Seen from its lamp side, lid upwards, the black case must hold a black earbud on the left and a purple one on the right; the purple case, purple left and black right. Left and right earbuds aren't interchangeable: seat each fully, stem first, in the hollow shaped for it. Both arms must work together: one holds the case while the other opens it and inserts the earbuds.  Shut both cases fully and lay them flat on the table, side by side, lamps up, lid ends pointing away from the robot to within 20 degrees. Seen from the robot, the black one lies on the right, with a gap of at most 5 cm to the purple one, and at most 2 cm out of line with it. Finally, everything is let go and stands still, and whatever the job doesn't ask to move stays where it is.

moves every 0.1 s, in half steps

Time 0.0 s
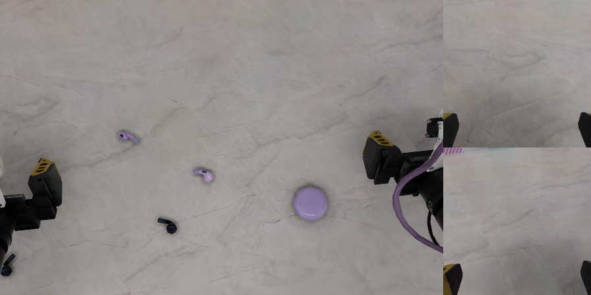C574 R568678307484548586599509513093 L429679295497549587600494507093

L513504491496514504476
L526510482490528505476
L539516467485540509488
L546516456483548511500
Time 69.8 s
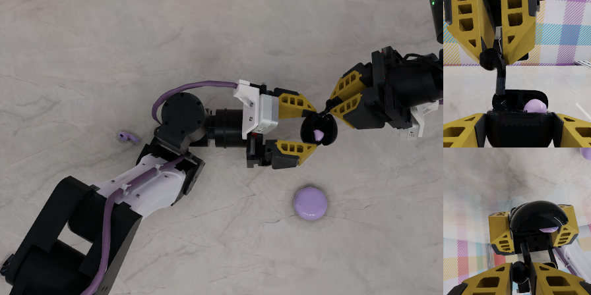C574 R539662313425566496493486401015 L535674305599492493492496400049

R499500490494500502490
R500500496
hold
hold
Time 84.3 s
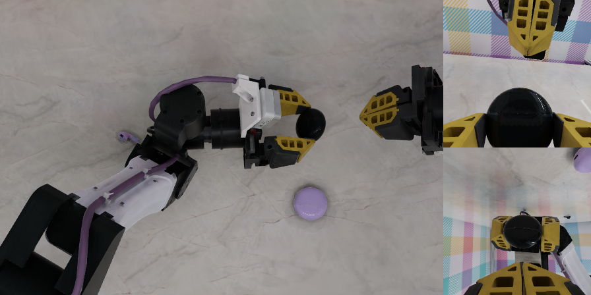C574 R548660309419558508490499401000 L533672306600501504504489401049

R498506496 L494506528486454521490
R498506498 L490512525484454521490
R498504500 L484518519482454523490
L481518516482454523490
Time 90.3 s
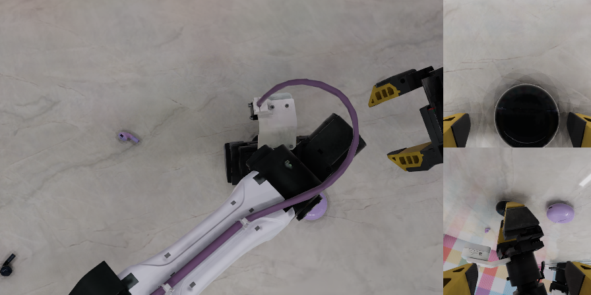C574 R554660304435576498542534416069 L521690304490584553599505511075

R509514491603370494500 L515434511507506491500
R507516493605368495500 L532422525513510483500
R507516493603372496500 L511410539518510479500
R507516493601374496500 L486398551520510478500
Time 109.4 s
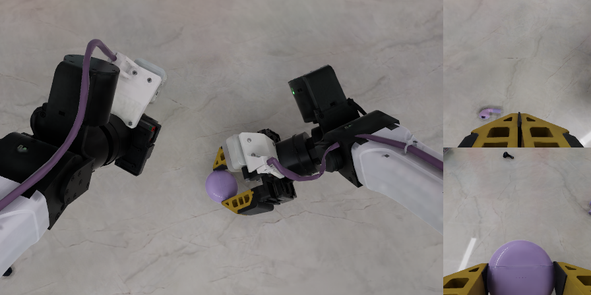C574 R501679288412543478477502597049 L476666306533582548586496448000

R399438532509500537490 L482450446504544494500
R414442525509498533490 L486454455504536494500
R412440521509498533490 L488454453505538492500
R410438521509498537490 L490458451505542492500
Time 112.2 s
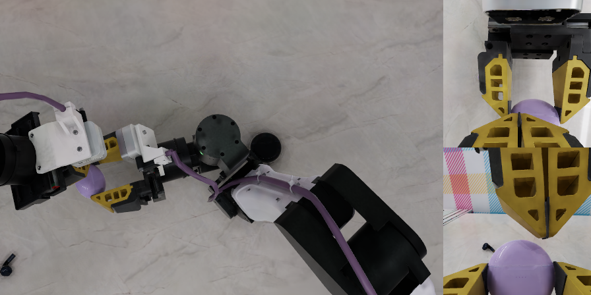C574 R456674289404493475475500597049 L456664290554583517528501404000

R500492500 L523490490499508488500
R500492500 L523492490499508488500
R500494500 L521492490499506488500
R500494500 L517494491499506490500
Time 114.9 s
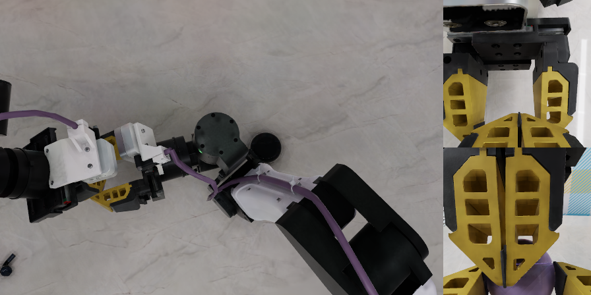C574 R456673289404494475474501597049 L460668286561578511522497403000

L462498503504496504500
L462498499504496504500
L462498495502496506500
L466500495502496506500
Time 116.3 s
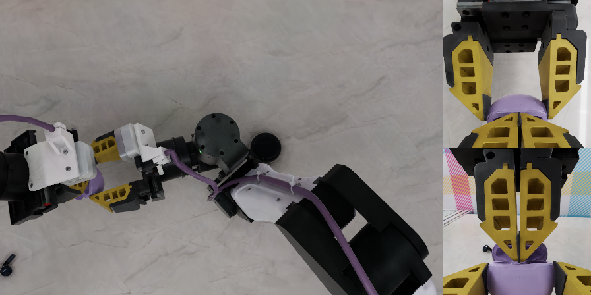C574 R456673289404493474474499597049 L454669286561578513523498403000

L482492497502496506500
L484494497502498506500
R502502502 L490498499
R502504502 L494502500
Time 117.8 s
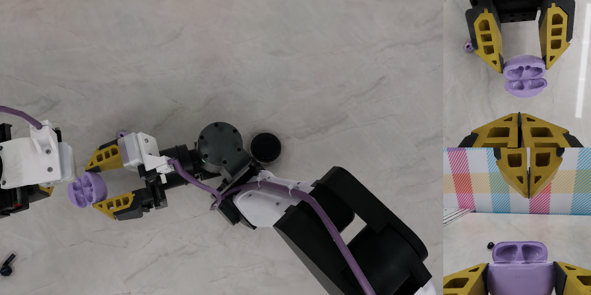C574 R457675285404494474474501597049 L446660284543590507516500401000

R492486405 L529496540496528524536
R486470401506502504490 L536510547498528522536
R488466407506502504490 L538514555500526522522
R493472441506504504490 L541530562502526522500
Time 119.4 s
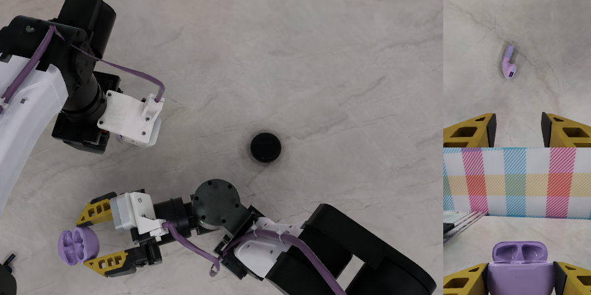C574 R455672267403493475475499597049 L456680309501600498477498403035

R498504498 L533532509498508500500
R500504500 L536532507498508500500
L537536509498510498500
L539538509498510500500
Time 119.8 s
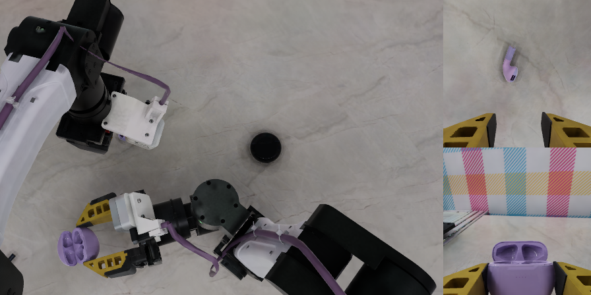C574 R455672267403494475475500597049 L456682310498600497475497403035

L538534507498508498500
L535528509498506496500
L534522507498506494500
L534522507498504494500
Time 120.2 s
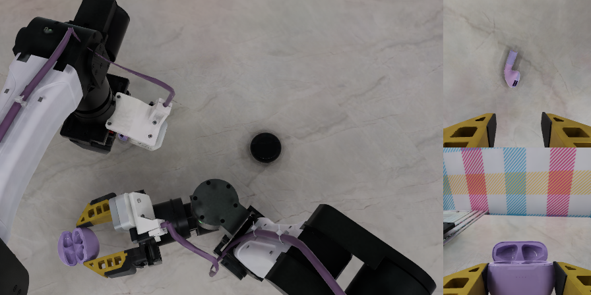C574 R455673267403494475475500597049 L457683310497600497473497404035

L534522505498504494500
L532522505498504494500
L530520500498504494500
L524512502498502494500
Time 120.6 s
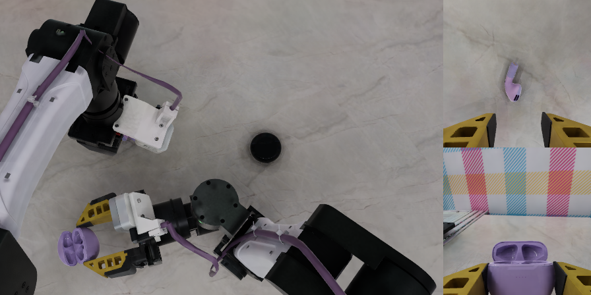C574 R455673267403494475475500597049 L459686310497600496472495404035

L516504505500500494500
L509500507
L504500502
hold
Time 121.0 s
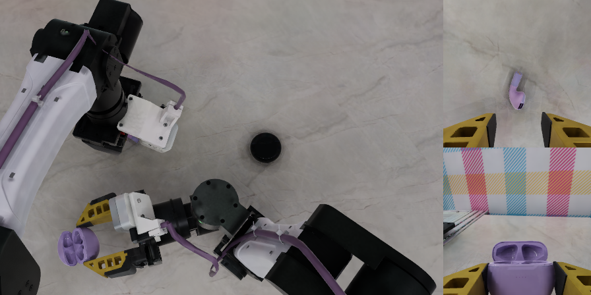C574 R455673267403494475475500597049 L461686310499600496471496404035

hold
hold
hold
L502510502502500500493
L502516502502502500493
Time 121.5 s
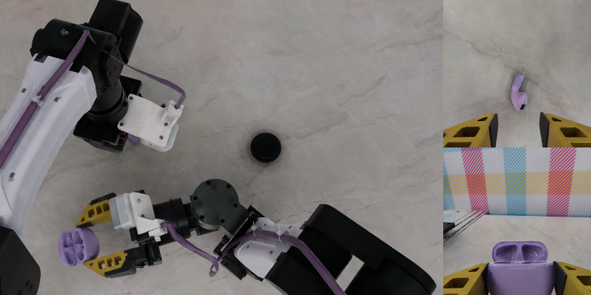C574 R455673267403494475475500597049 L461686311499600496471496404033

L504522500
L502528494500504500500
L503526492
L501526490496506502500
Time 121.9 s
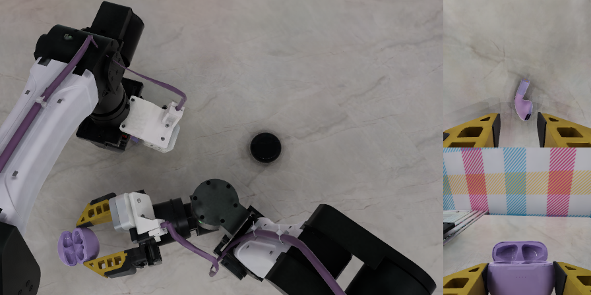C574 R455673267403494475475500597049 L461689311500600498471498404029

L503522492498506502500
L503524488496506502500
L501524486496506502500
L501520486496506502500
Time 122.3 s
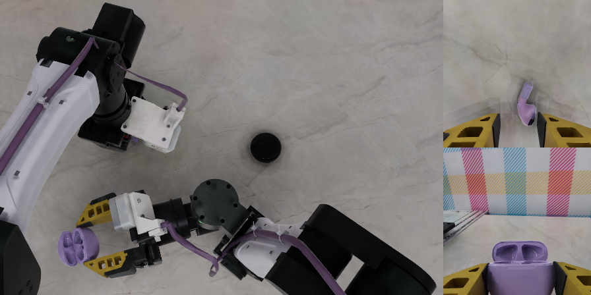C574 R455673267403494475475500597049 L461690312500600499471499404029

L501516486496504502500
L501512488496504502500
L499512488496504502500
L499512488496504502500
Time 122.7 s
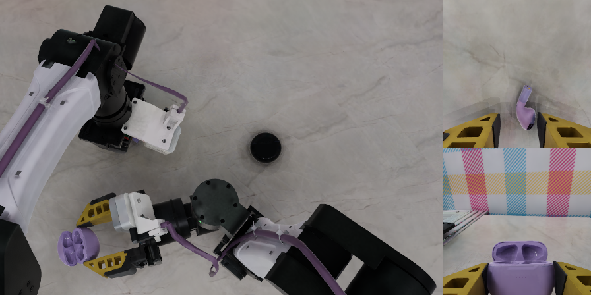C574 R455673267403494475475500597049 L461691311500600498470498405029

L499510488496504502500
L500504494
hold
hold
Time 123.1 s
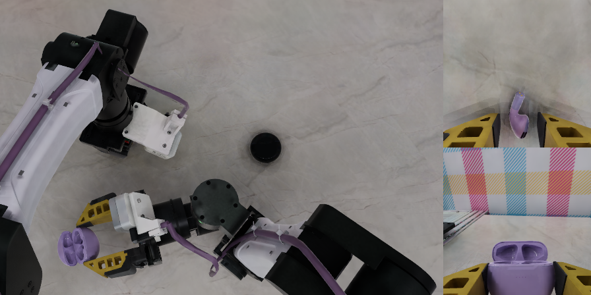C574 R455673267403494475475500597049 L462692310500600497468497405029

hold
L498500500500500500491
L498500500500500500491
L500500500500500500484
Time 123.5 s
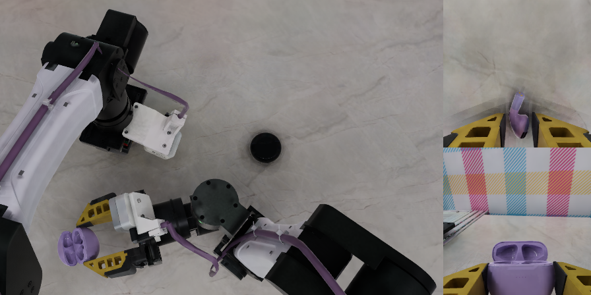C574 R455673267403494475475500597049 L462692310500600497468497405017

L498500500500500500486
L498500500500500500489
L500500500500500500490
L498500500500498500494
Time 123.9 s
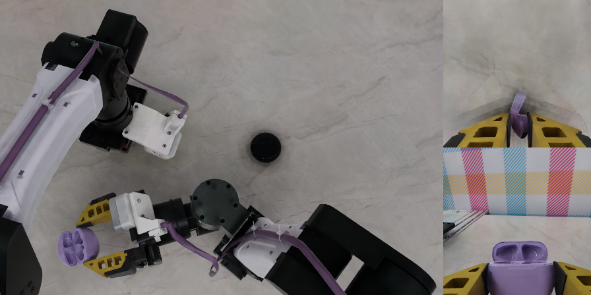C574 R455673267403494475475500597049 L462692310500600497468497405013

L498500500500498500494
L498494498498486500494
L498488496498474502490
L498484498498462502490
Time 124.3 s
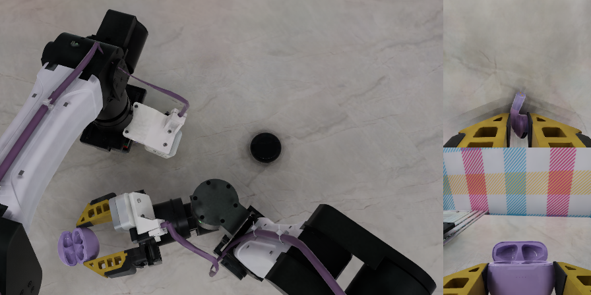C574 R455673267403494475475500597049 L462692310500600497472497404013

L496482498498454502490
L496480500500448500490
L496480504500446500490
L494484505500444500490
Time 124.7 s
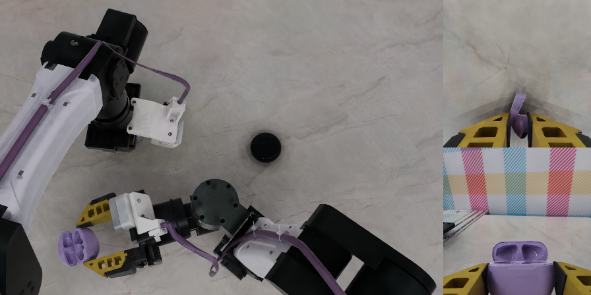C574 R455673267403494475475500597049 L462691310500600497492497400013

L494488505502442500490
L492496503500448500490
L492502501500454500490
L492506501500462500490
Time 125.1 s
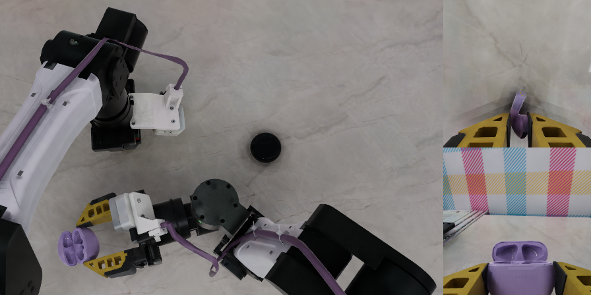C574 R455673267403494475475500597049 L462691309500600497513497401013

L494506502500472500490
L494502503500482500490
L495498508502486500490
L495498508502490500490
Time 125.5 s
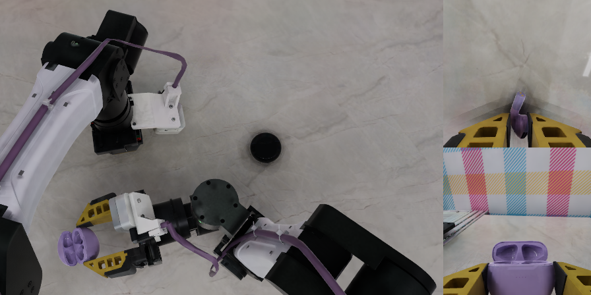C574 R455673267403494475475500597049 L462692309500600497519497402013

L495498508502490500490
L495498508502492500490
L498498506502494500490
L498498506
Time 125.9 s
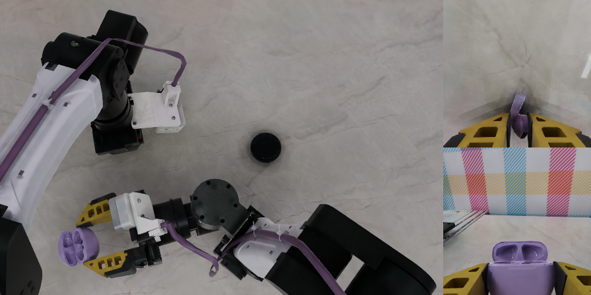C574 R455673267403494475475500597049 L462692309500600497521497402013

L498498506
L498498506
L498498506
L498498506
L498498506
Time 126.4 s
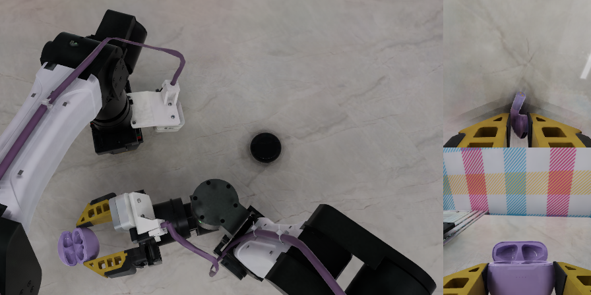C574 R455673267403494475475500597049 L462692309500600497522497403013

L500498504
hold
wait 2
R509474509 L500500502500500500520
R519450518 L500500502500500500520
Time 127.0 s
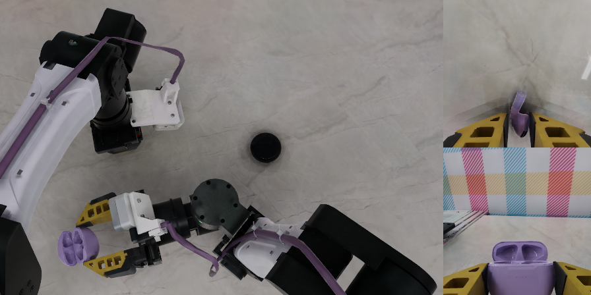C574 R455672267403494475475500597049 L462692309500600497523497403016

R517452513 L500496500500500500515
R513470511 L498492498
R508504503497498494490 L498484496
R504526496493498491490 L498478496
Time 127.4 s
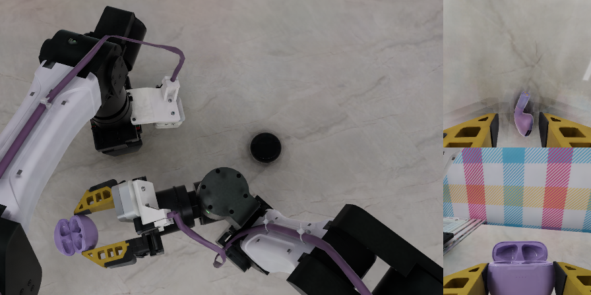C574 R457663269404491475475495597049 L462691310501600498523498403032

R502526496493498491490 L504474498498502498500
R502522496495498494490 L508470499498502494500
R500516498496500496490 L518474501502506480500
R500514498 L524484498503510468500
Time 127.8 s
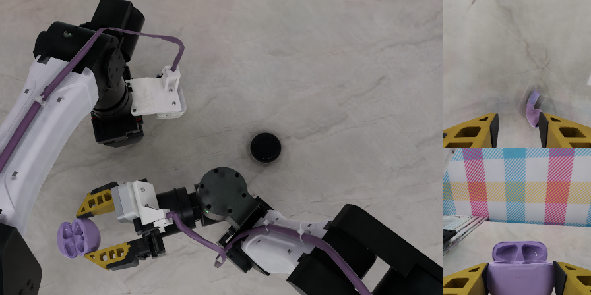C574 R457665269404493474474498597049 L464688313505600502523500403032

R500510500 L522484496506514456500
R500508502 L520474496510516447500
R500508502 L518450501517516439500
R500506502 L520436506523516436500
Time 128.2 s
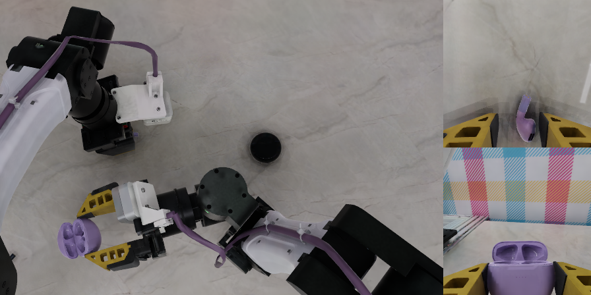C574 R457665269404493474474498597049 L463692311523597499521494402032

R500506502 L518440503523516436500
R500506500 L518446499522516434500
R500506500 L514450499521514438500
R500506500 L514454497521514444500
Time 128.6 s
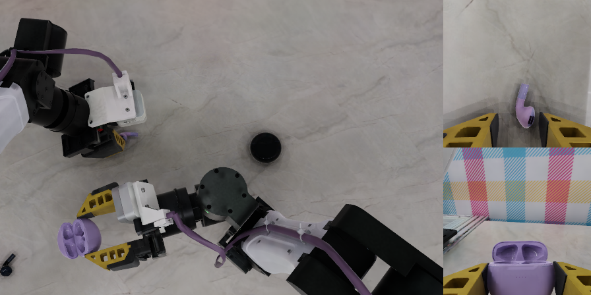C574 R457665269404493474474499597049 L460692310550586503518492402032

R500506500 L514452497520512451500
R500506500 L518448499519512461500
L516448497519510461500
L512454495517510459500
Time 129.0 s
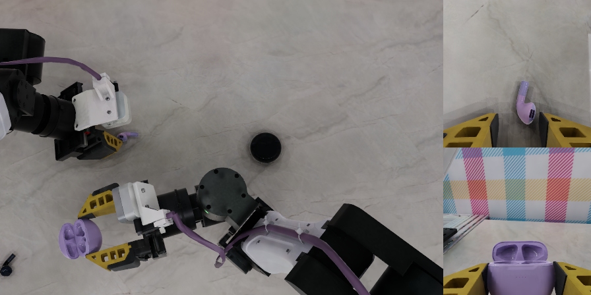C574 R457666269404494474474499597049 L460692310562578505516493401032

L509460491516508457500
L508458495515508465500
L514460495512508475500
L519464494511508483500
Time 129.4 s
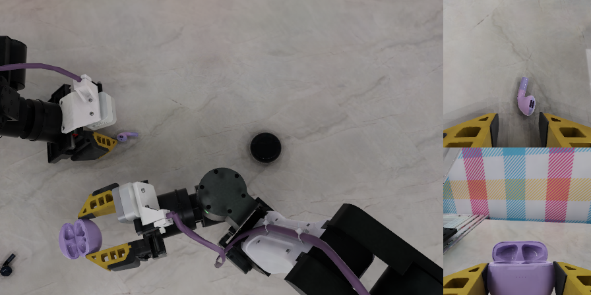C574 R457666269404494474474499597049 L459691310572569507515494401032

L519468492509508487500
L517470491509506489500
L517472489507506489500
L513472491507504491500
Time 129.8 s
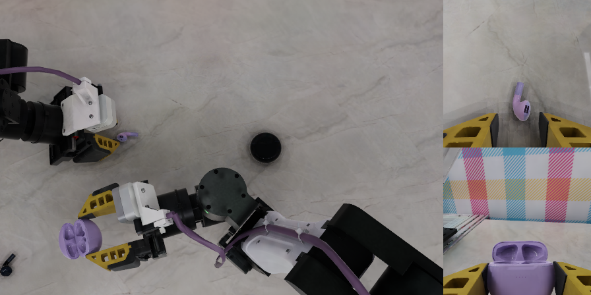C574 R457666269404494474474499597049 L460691310574567506513494401032

L508472497506504495500
L506474502506502497500
L502484502
hold
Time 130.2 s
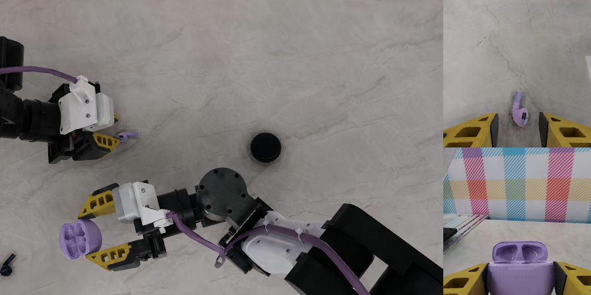C574 R457666269404494474474499597049 L460687310576564508512498401032

hold
L500504500
hold
L498504500
L498504500
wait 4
L502512500
L504518500
L506522500500502500500
L510528501
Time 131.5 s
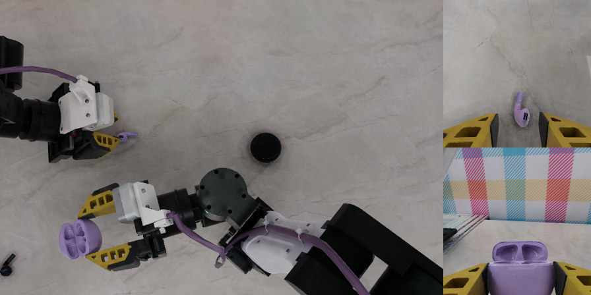C574 R457666269404494474474499597049 L461687310576564508512499401032

L508528499
L510534497
L510540495
L511542491494502502500
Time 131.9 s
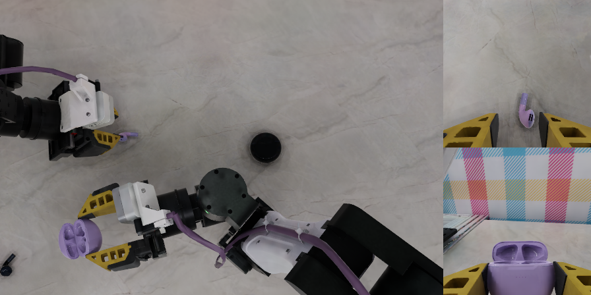C574 R457666269404494474474499597049 L461687311576564510512501401032

L511542489492502501500
L509542489492502501500
L509542489492502501500
L507542489492502501500
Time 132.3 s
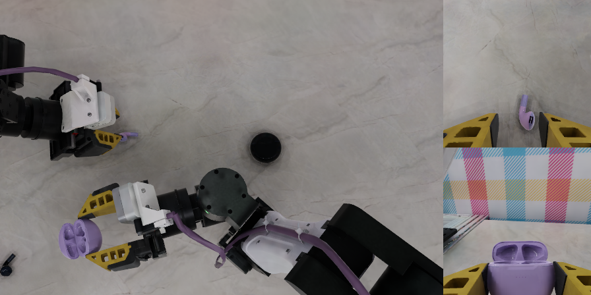C574 R457666269404494474474499597049 L461687311577564509511501401032

L507542489492502501500
L507538489492502501500
L503526492
L500510498
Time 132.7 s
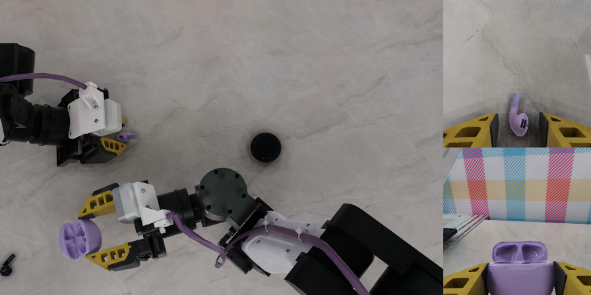C574 R457666269404494474474499597049 L462692309577564506510497401032

hold
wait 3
L498498500500500500491
L498498500500500500491
L500498500500500500482
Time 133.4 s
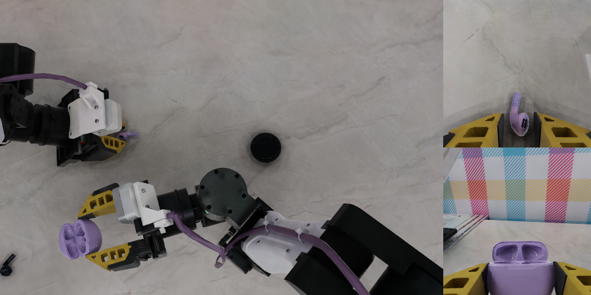C574 R457666269404494474474499597049 L462692309576564506510497401023

L500498500500500500484
L498498500500500500488
L498498500500500500490
L500498500500500500495
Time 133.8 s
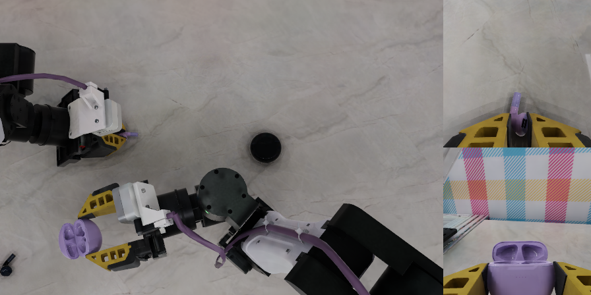C574 R457666269404494474474499597049 L462692309576564506510497401012

L500498500500500500495
L494492500502500506495
L488486499503502512490
L483474491508506527490
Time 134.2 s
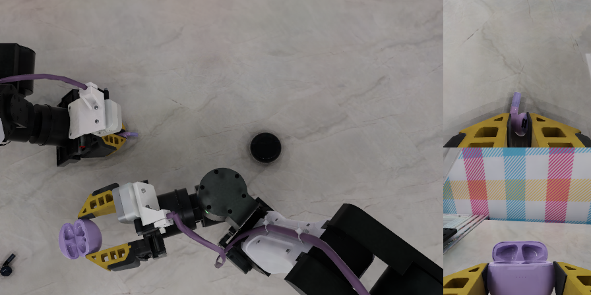C574 R457666269404494474474499597049 L462692309576565506510498400012

L476460480513510541490
L473428464516512551490
L474396450520514552490
L475370436522516548490
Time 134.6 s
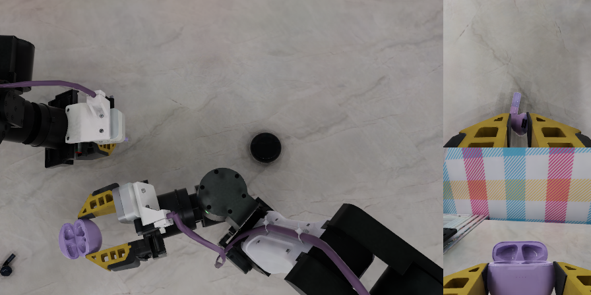C574 R457666269404494474474499597049 L459684305560579508503508400012

L474360430524516546490
L470366423522514546490
L467376419522512548490
L465388417522512548490
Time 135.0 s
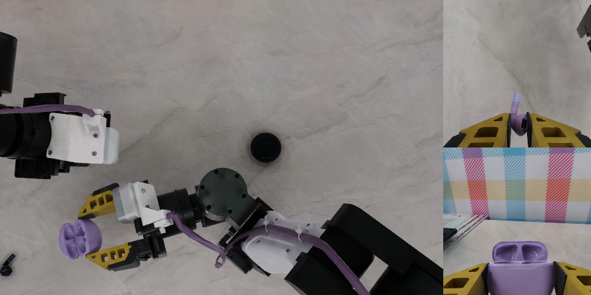C574 R457666269404494474474499597049 L456662297543589516491522403012

L465394417524512548490
L464406421526510546490
L464418425528508544490
L462436427530506545490
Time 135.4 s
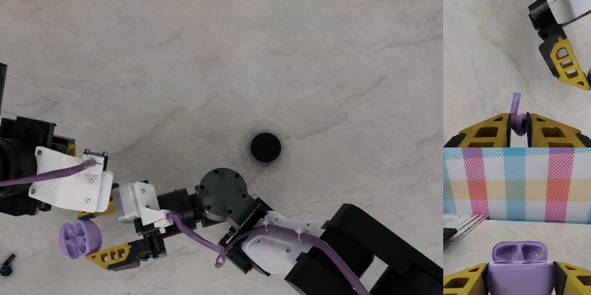C574 R457666269404494474474499597049 L454649287528592526480532407012

L462448431532506547490
L463464433534504547490
L465474439536504547490
L466488445538502547490
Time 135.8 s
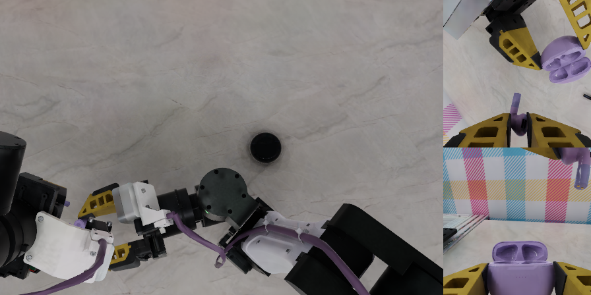C574 R457666269404494474474499597049 L451644274511593535466537413012

L469492459542502546490
L478498474547504544490
L485500483547506542490
L498502494542506532490
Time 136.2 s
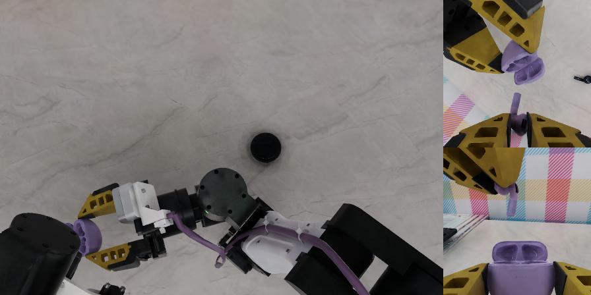C574 R457666269404494474474499597049 L450650262492588547447537424012

L506498504534506523490
L507492513531502513490
L507490517526498506490
L505490518522496502490
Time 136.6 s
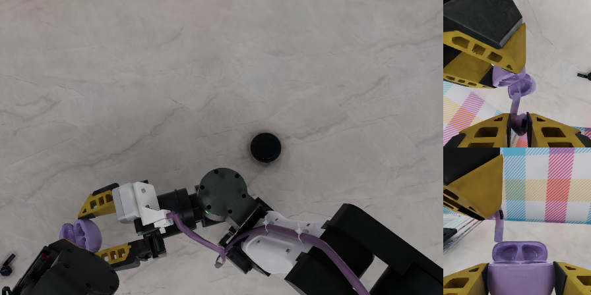C574 R457666269404494474474499597049 L452654261487584553439536429012

L502490520518496499490
L503494518516494497490
L503492516514494497490
L503494516512496499490
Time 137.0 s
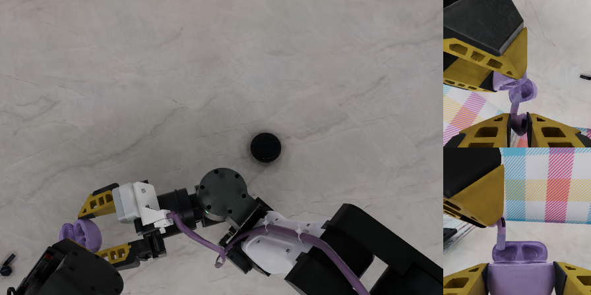C574 R457666269404494474474499597049 L453655261487583554439537430012

L505496516512494499490
L505502516512494499490
L503500514512494499490
L501494514512494499490
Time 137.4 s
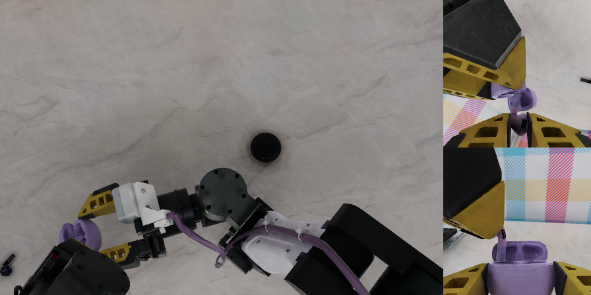C574 R457666269404494474474499597049 L453657261487583554438536430012

L501486516512494497490
L501486516512494497490
L501486514512494497490
L499486514512494497490
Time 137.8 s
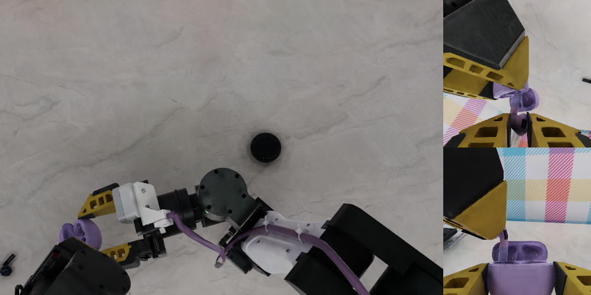C574 R457666269404494474474499597049 L454657262487582555438537430012

L499488512510494499490
L499490508508494499490
L500494504506496498490
L500496502
